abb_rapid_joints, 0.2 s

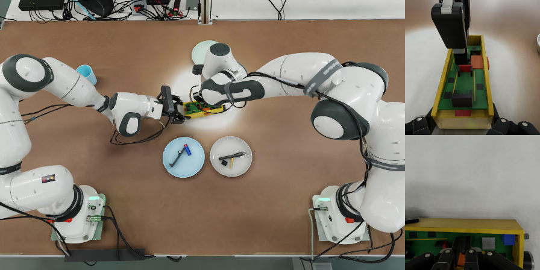R joints 43 42 5 -94 7 140 32, 449 14 46, -5 14 -99, 19 -97 -15, 12. L joints 16 63 -41 -134 35 209 45, 423 97 18, 17 -79 -59, -98 -20 -1, 71. Camera -91 17 1055, 35 1 -94, 0 -100 -1
T_ROB_R: MoveAbsJ [43.1,42.4,5.2,-93.8,6.6,139.8,31.7], vmax, fine, tool0;
T_ROB_R: g_MoveTo 12.1;
T_ROB_L: MoveAbsJ [16.4,63.3,-41.2,-134.4,35.2,208.7,44.6], vmax, fine, tool0;
T_ROB_L: g_MoveTo 71.2;

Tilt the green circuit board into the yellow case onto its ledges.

T_ROB_R: MoveAbsJ [41.7,40.4,5.3,-97.2,6.8,141.1,29.8], vmax, fine, tool0;
T_ROB_R: g_MoveTo 0.0;
T_ROB_L: MoveAbsJ [15.7,63.8,-40.5,-133.7,34.6,208.5,44.6], vmax, fine, tool0;
T_ROB_L: g_MoveTo 30.9;
